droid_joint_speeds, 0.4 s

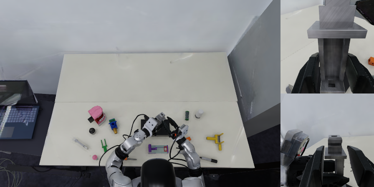R joints -5 -17 -1 -37 45 28 12, 308 -67 211, 79 58 20, 61 -73 -29, 33. L joints -39 25 -26 -25 -46 53 7, 326 -44 146, 62 -73 -30, -75 -66 5, 34. Camera -9 57 1138, 45 0 -89, -2 -100 -1

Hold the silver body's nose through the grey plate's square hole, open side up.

[0.00, -0.01, -0.01, -0.02, 0.01, 0.01, 0.00, 0.44, -0.59, -0.02, 0.31, 0.51, -0.20, 0.23, -0.10, 1.00]
